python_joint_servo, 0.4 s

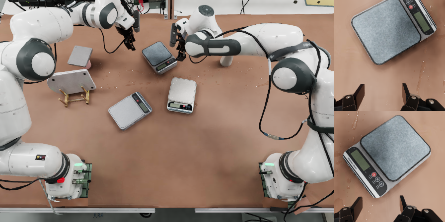R joints 19 50 22 -80 -8 141 -49, 626 -32 86, 10 30 -95, 99 -8 8, 65. L joints -3 45 -24 -82 5 126 64, 674 224 108, -5 -22 -97, -100 -4 6, 65. Camera -90 33 1036, 36 0 -93, 0 -100 0
right.servo_j([0.336, 0.873, 0.379, -1.391, -0.133, 2.467, -0.850])
right.gripper.move(0.065)
left.servo_j([-0.057, 0.785, -0.415, -1.426, 0.090, 2.194, 1.113])
left.gripper.move(0.065)

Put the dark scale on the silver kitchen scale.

right.servo_j([0.321, 0.876, 0.371, -1.458, -0.093, 2.503, -0.770])
left.servo_j([-0.068, 0.974, -0.446, -1.266, 0.135, 2.224, 1.342])
